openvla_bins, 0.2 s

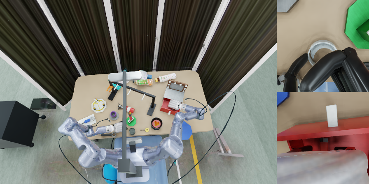R 323 145 1392, 14 47 87, -89 -33 32, 47, tips -12 88 135, -25 122 153, -27 73 96, -43 81 86, -57 79 69. L -146 316 1329, 1 48 88, 100 -5 1, 52, tips 24 79 132, 44 121 147, 37 72 85, 53 78 76, 67 77 62. Camera 1331, -1 -48 -88

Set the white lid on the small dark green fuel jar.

128 127 127 128 128 128 137 128 128 128 128 129 128 128 128 128 128 128 128 128 128 128 128 128 128 128 128 128 4 128 128 128 128 128 128 128 128 128 128 128 128 128 128 128
